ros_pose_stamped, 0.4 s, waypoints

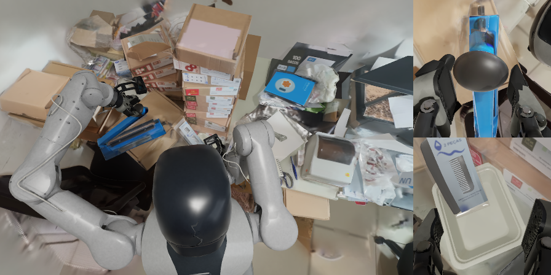R 413 -78 132, 77 38 -52, 40 -91 -7, 83. L 500 218 416, 14 -38 -91, -94 -35 0, 48. Camera 24 -40 1273, 35 -2 -94, -9 -100 -1
right_pose: {position: {x: 0.4128, y: -0.0776, z: 0.1324}, orientation: {x: -0.856, y: -0.164, z: -0.474, w: 0.129}}
right_gripper: {position: 0.0826}
left_pose: {position: {x: 0.4995, y: 0.2177, z: 0.4156}, orientation: {x: 0.804, y: -0.558, z: 0.170, w: 0.117}}
left_gripper: {position: 0.0477}

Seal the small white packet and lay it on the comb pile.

right_pose: {position: {x: 0.4654, y: -0.0020, z: 0.0891}, orientation: {x: -0.757, y: -0.313, z: -0.530, w: 0.221}}
right_gripper: {position: 0.0843}
left_pose: {position: {x: 0.4994, y: 0.2178, z: 0.4157}, orientation: {x: 0.804, y: -0.558, z: 0.170, w: 0.117}}
left_gripper: {position: 0.0303}
